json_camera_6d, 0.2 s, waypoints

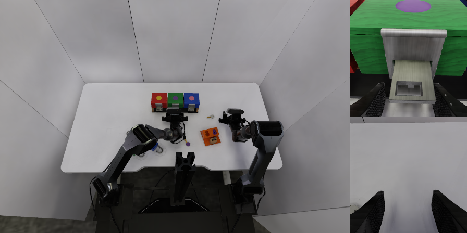R 315 -18 1100, -1 -52 85, 100 2 2, 52. L -2 -30 1124, -2 -57 82, 100 0 2, 51. Camera 1003, 2 -50 -86
{"right": {"position": [0.315, -0.018, 1.100], "rotation": [0.022, -0.853, -0.522, 1.000, 0.015, 0.018], "gripper": 0.052}, "left": {"position": [-0.002, -0.030, 1.124], "rotation": [0.013, -0.824, -0.566, 1.000, 0.001, 0.021], "gripper": 0.051}}

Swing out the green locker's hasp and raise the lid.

{"right": {"position": [0.315, -0.019, 1.100], "rotation": [0.019, -0.850, -0.527, 1.000, 0.014, 0.013], "gripper": 0.052}, "left": {"position": [0.000, -0.033, 1.125], "rotation": [0.019, -0.820, -0.572, 1.000, 0.011, 0.016], "gripper": 0.052}}
